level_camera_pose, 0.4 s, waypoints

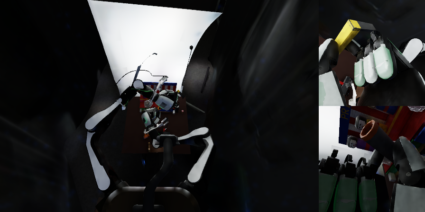R -15 995 591, 16 69 71, 72 41 -56, 20, tips 47 94 67, 47 49 71, 21 76 6, 35 74 -11, 48 72 -25. L 96 794 580, 43 68 60, 68 19 -71, 13, tips 31 -90 71, 31 -49 73, 20 -73 13, 36 -71 1, 49 -73 -16. Camera 1123, 1 84 54, 100 -1 0
R496749398516569571572541444020t500500500i500500500m500500500r500500500l500500500 L524698395543568560568519429013t500500500i500500500m500500500r500500500l500500500

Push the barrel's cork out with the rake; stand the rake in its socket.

R497751395514574566571539441000 L531706404542559569584503446000t500499500i500501500
